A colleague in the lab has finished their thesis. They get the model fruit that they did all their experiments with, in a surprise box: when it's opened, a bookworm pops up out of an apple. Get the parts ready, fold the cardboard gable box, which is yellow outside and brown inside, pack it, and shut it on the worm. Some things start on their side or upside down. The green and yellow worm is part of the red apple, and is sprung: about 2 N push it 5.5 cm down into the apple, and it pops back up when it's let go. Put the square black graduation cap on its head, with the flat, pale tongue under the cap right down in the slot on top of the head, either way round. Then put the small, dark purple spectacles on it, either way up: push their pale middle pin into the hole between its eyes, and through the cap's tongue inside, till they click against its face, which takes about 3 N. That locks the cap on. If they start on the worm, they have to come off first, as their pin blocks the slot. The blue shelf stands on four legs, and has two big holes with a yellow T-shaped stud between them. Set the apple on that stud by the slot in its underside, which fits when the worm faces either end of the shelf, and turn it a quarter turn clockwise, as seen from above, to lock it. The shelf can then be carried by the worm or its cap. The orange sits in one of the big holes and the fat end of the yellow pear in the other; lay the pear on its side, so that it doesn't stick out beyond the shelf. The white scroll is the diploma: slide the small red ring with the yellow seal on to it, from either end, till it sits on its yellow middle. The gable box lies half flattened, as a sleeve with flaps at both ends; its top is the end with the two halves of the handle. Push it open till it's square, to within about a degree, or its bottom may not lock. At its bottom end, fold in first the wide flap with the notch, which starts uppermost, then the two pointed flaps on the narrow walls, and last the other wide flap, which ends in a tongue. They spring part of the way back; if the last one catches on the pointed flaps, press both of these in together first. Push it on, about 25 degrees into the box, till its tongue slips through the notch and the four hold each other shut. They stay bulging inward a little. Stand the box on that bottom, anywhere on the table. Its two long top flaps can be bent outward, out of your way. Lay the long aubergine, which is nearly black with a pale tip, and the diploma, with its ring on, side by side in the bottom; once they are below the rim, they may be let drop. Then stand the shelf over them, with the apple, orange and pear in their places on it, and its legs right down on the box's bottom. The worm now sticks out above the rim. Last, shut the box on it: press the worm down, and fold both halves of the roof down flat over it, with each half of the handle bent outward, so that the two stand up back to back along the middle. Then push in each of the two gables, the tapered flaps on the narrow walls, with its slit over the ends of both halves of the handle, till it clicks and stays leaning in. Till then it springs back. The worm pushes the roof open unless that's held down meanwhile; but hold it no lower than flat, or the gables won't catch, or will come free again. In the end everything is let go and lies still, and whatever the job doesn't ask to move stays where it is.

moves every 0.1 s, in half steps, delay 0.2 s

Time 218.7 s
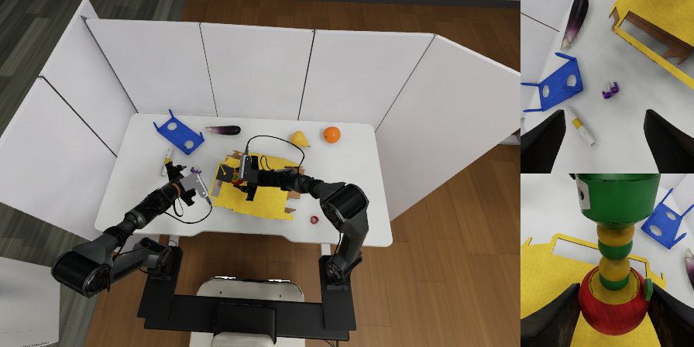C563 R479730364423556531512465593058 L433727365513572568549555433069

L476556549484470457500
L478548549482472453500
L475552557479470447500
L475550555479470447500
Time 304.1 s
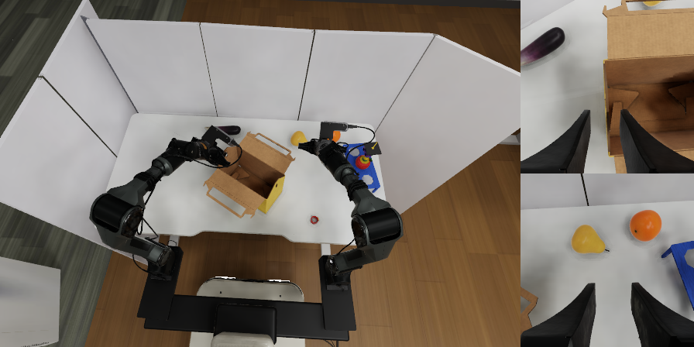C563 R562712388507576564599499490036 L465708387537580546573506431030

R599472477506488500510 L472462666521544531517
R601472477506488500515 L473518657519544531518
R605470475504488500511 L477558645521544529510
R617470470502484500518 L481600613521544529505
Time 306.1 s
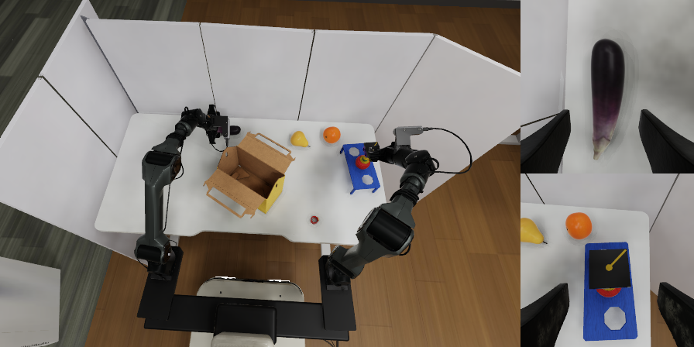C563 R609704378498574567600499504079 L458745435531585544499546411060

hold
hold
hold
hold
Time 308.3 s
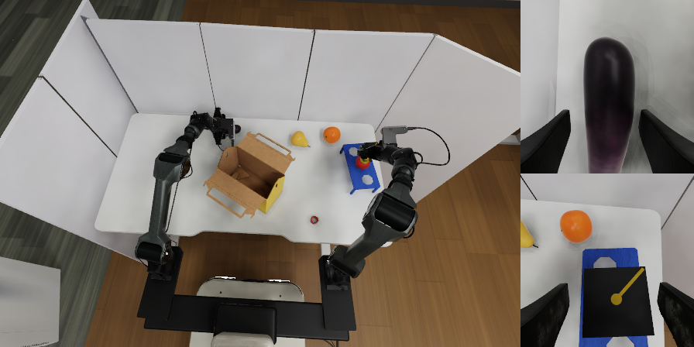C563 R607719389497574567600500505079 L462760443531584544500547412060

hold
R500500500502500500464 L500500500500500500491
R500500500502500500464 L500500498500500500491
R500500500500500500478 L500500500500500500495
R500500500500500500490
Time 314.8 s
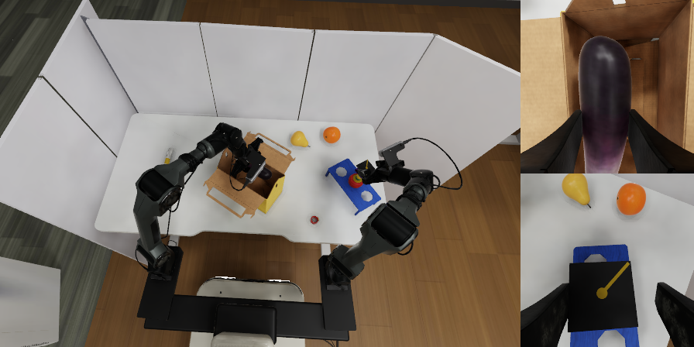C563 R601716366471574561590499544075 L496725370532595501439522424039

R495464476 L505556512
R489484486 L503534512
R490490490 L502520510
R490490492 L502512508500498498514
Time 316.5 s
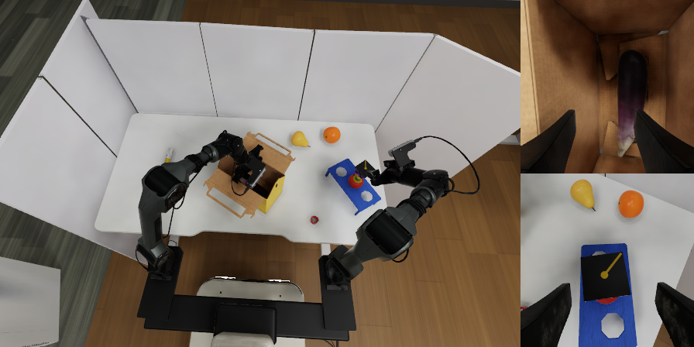C563 R602707361471574560590500544075 L497735371533594502440523423051

R463512434476562533500 L484376497
R459524434472568539500 L434386491498472498500
R457536440468568544500 L385412485492444498500
R454552450464564548500 L349442483490424498500
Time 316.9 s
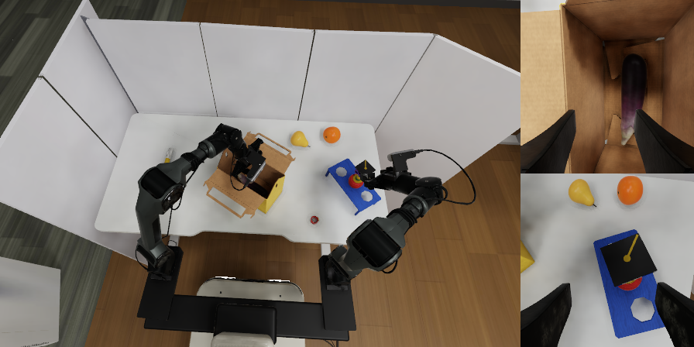C563 R594708351475577559597520516075 L495720371535594502443523421051

R454562458462562550500 L337460482488416499500
R452568468456558548492 L335470484488414497500
R453570472454556548492 L335472490492414496500
R455570476450552544491 L336490498492414496500
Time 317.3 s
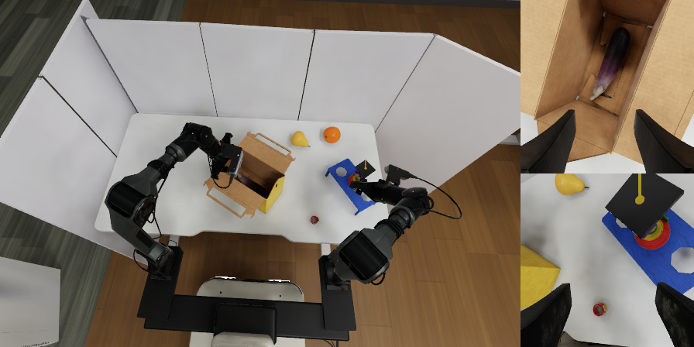C563 R585716343471581550586545477072 L469712368533594510483516403051

R455574478446550545495 L334504506492414496500
R455580480440548541494 L341530518492414496500
R455582480436546539500 L347546529492414496500
R455582480432544533494 L360568543494414496500
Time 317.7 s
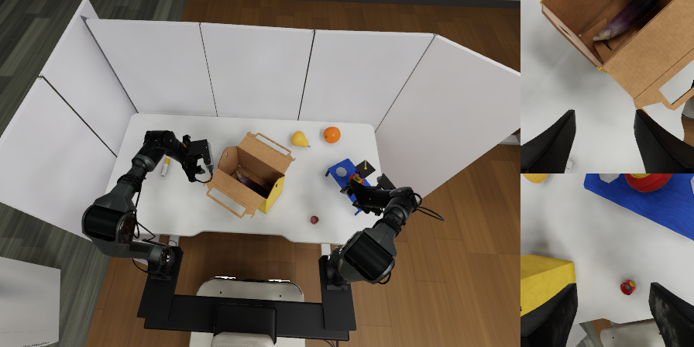C563 R577725340461585535562552442062 L442713368528594519531510406051

R455580480427542529500 L370582550494414496500
R453582478425540520494 L377594556492414496495
R453582478423538514495 L379600560492414496495
R461568482434530507495 L379600560492414496495
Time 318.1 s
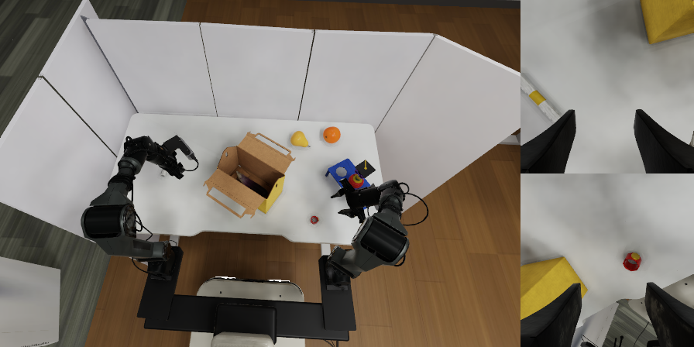C563 R569737337451587511537532413055 L420726375519595526572504431049

R471556487446524501500 L379600560492414496500
R486536495468512498500 L398582549494428498500
R496522498484506497500 L416560546496444500500
R502512500496502498500 L447528533500468502500
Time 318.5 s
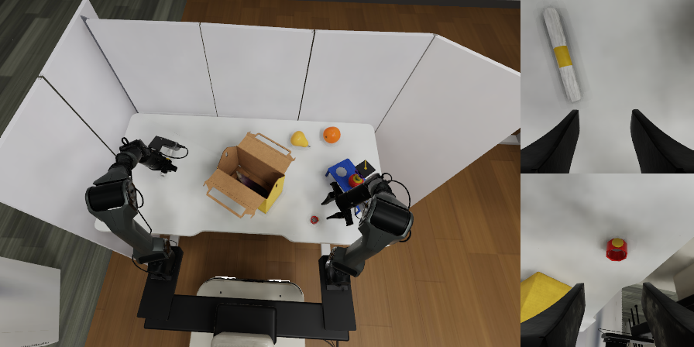C563 R563746335448585489523502403050 L400745383508597524597498476045

R504510500 L471506521502484502500
R504510500 L487494513504496504500
R502510500 L493492512
R502508500 L493492512
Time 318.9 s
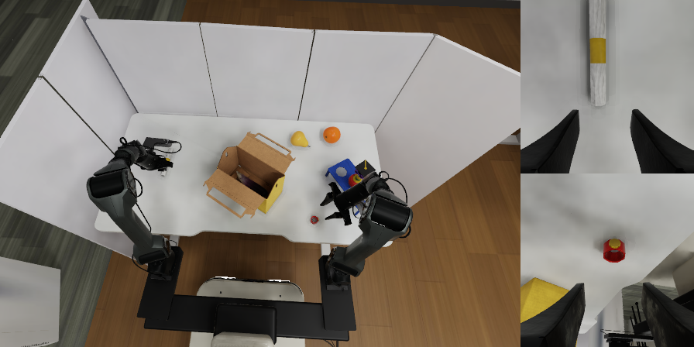C563 R563746335449585489523501403050 L396748385506597524599498486045

R502506498 L494492510
L496494508
L498496506
L498496504
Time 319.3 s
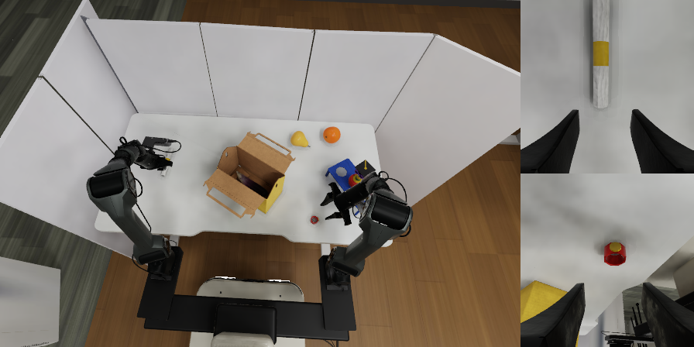C563 R563747336449585489523501403050 L396748386504597525599499486045

hold
hold
hold
hold
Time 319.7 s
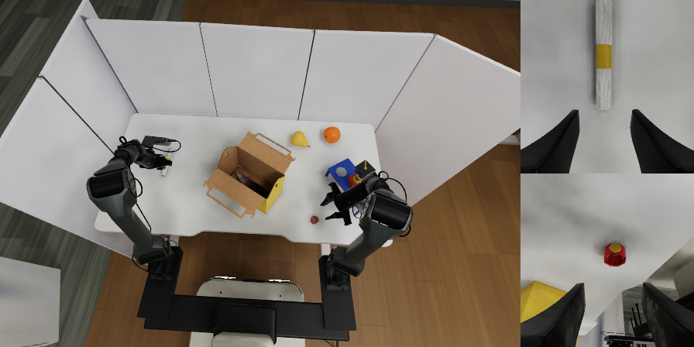C563 R563747335449585489523501403050 L395747387504597526599500486045

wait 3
R484534495 L500536510
R467566490 L499572522
R461578488 L497586526
R462570496 L501580526
R470554501 L503560524
R474544503 L505548522
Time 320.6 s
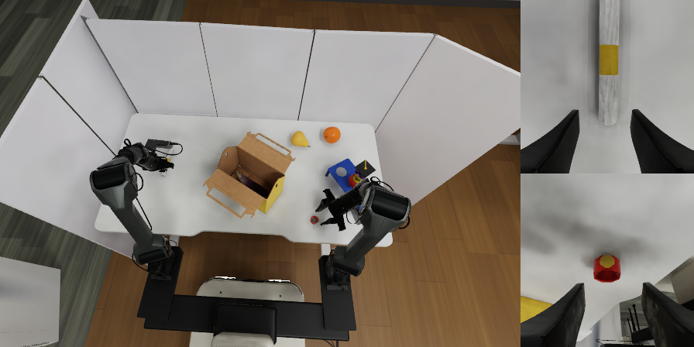C563 R558760332450585487524500403050 L394760390503597525599500487045

R482526505 L507530514
R490512506 L506514508
R494502506 L506504504
R494500504 L506502504
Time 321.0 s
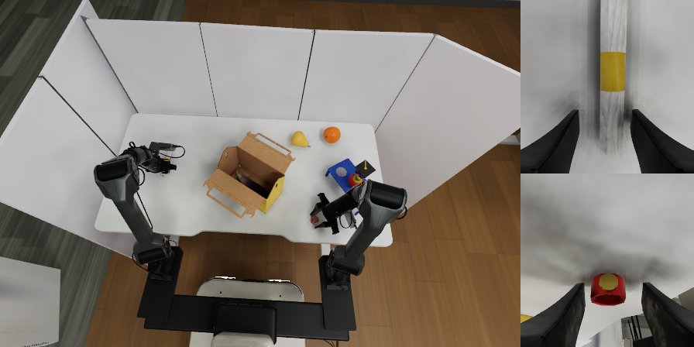C563 R556764332450586488524500403050 L394765391503597525599500487045

R494500504 L506502502
R496500504 L506502502
R496500502 L506502502
L504502500
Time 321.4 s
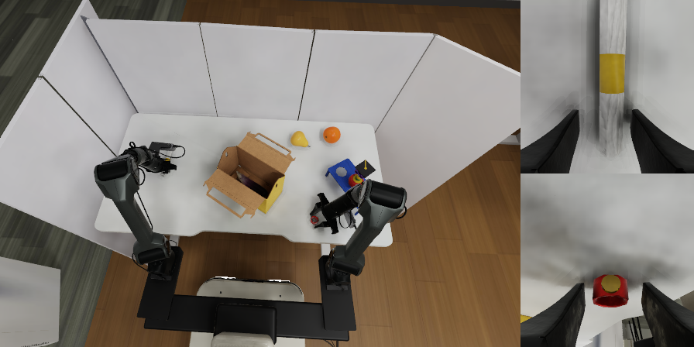C563 R555764332450586488524501403050 L394765392503597526599500487045

hold
hold
hold
hold
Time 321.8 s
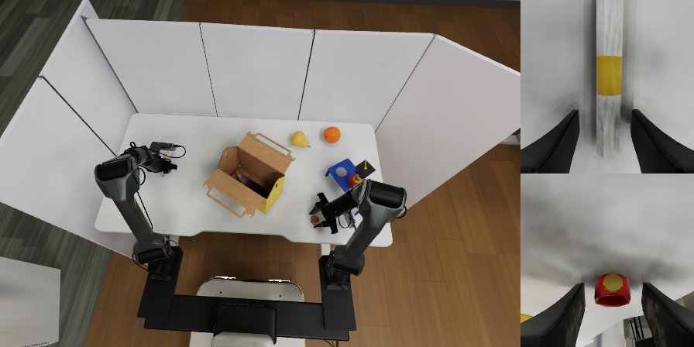C563 R555764332449585489523501403050 L395765392504597526599500487045

R500500500498500500467 L500502498500500500466
R500500500498500500467 L500502498500500500466
R500500500500500500481 L500502498498500500480
R502498502500500500489 L500502498498500500492
R502498500500500500489 L500502498498500500492
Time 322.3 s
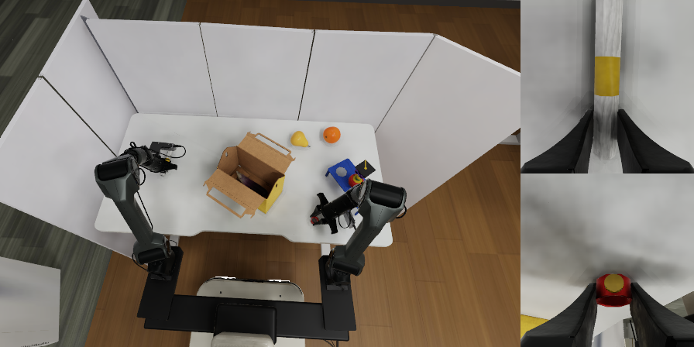C563 R555764332449585488523501403029 L395765392504596526599500487019

R500498500500500500489 L500502498498500500492
R500498502
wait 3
R500478502 L500480498
R500458502 L502462498
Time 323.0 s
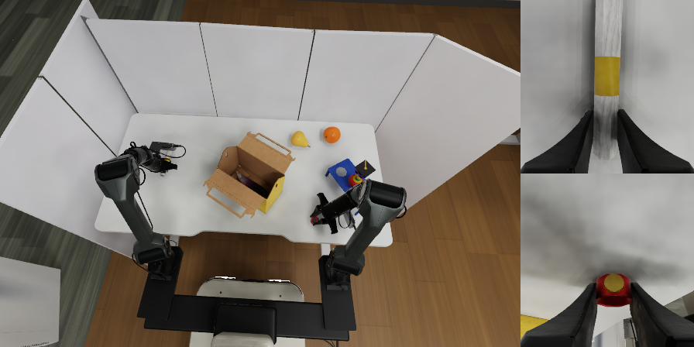C563 R555764332449585488523500403029 L395765392504596526599500487019

R492432504510488500490 L522430493506512502490
R482418509522474499490 L542402492514526503490
R469414514536458498490 L569392487524546509490
R461416518546446500490 L591396476529560511490
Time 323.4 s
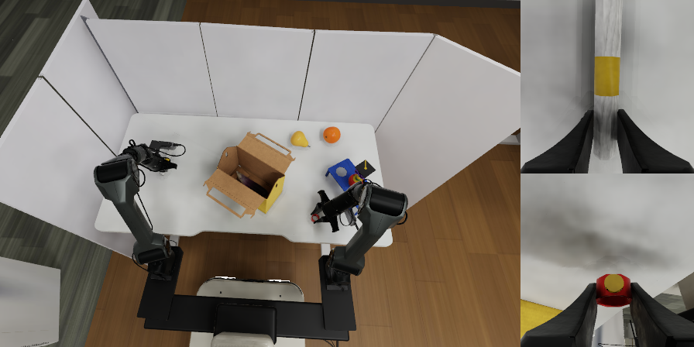C563 R554756333450586490527505404029 L397757391504596526598501482019

R457418522552440500490 L605400469531570511490
R455420524556436499490 L607400473535572512490
R455420524558436499490 L605398477537572512490
R455420524558436497490 L605398475537570512490
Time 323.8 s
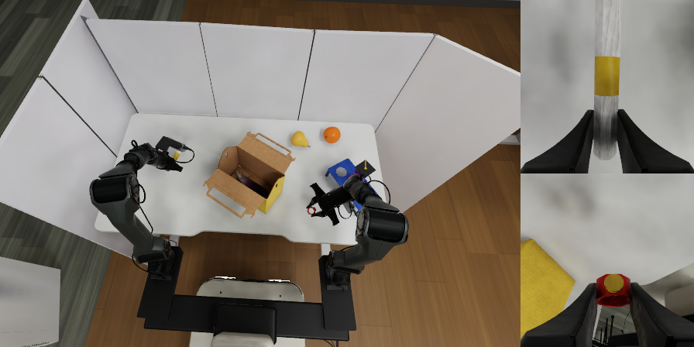C563 R547742337452588499554528421029 L413741387512592537585510448019

R455418526558436497490 L605398473537570510490
R455418526558436497490 L609400469535570510490
R453418526558436497490 L609400467533572510490
R451418526560436497490 L608400465533572510490
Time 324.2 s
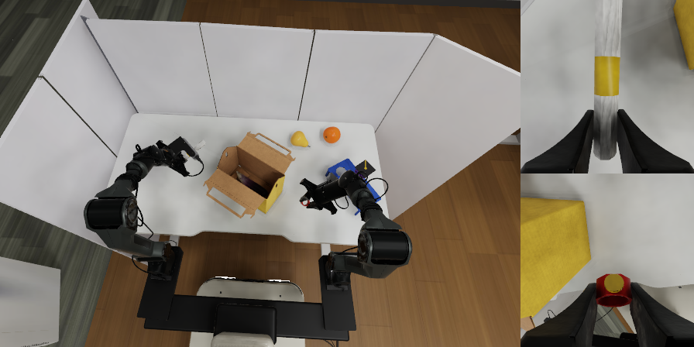C563 R540730341451587509576547456029 L430725384523585548557528423019

R449420528560436497490 L609398467534572508490
R447420529560436499490 L611392469536572508490
R441420531560436499490 L613394469536572508490
R437420533560436501490 L615398467536570508490
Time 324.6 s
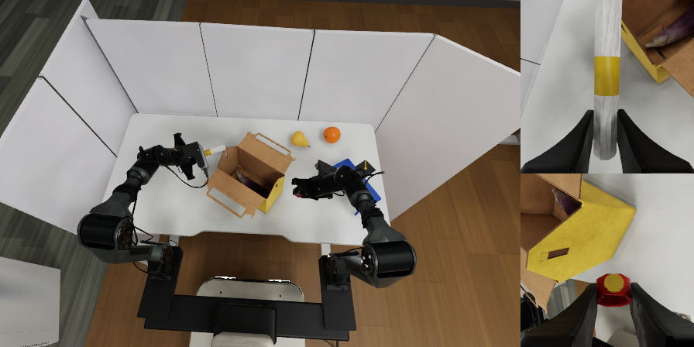C563 R532719345448584518585553501029 L448711378539578548519544413019

R436422535560436501490 L601426469530558507490
R434426535560438501490 L585450472526548505490
R430434537560438501490 L551472484516528501490
R428438539560438501490 L526480493510514498490
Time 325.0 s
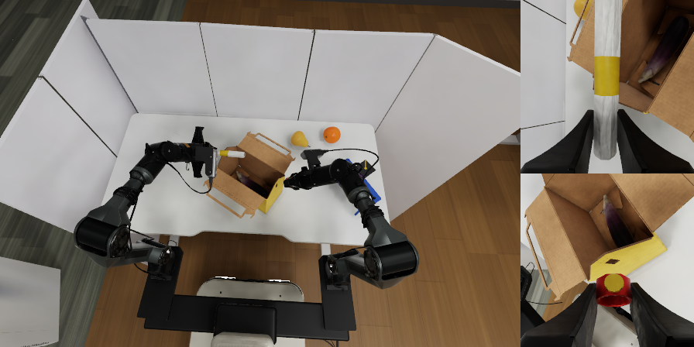C563 R523707349441578522576545546029 L465700374551574544486558420019

R428440543560440501490 L510486500504504496490
R426440546560440501490 L506488502
R428444543556446501490 L506488502
R432448541552450504490 L504488502
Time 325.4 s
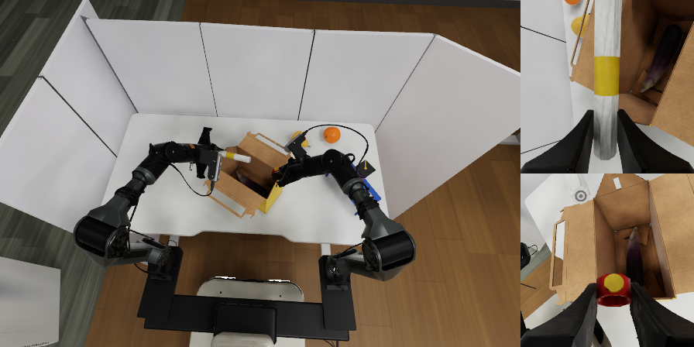C563 R512699354433571522553526581029 L467699373553573543481560423019

R443462533534470504490 L504490500
R455476526520486503490 L502494500
R467486520508496504490 L500496500
R475490517506500504490
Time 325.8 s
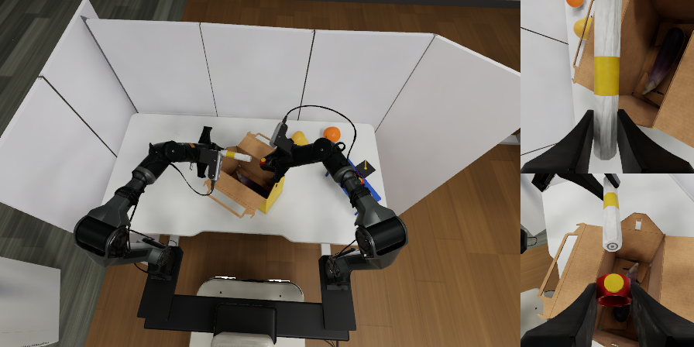C563 R502694359428566520533508594029 L468698373555572543482561423019

R485492515504502502490
R491492512504504502490
R495492512504504502490
R497492512506504502490
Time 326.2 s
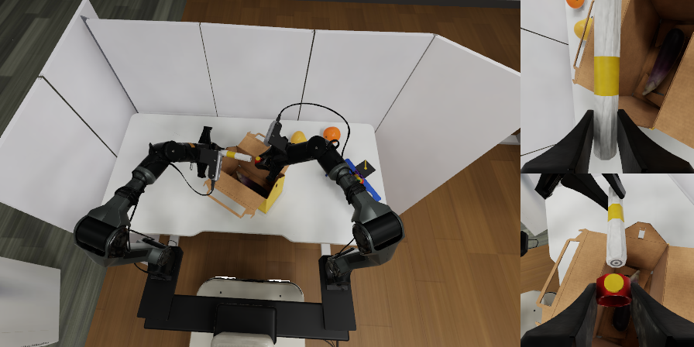C563 R500693360427566519532508594029 L468698373555572543482561423019

R499492512506502502490
R499492512506502502490
R498494510
R498496508
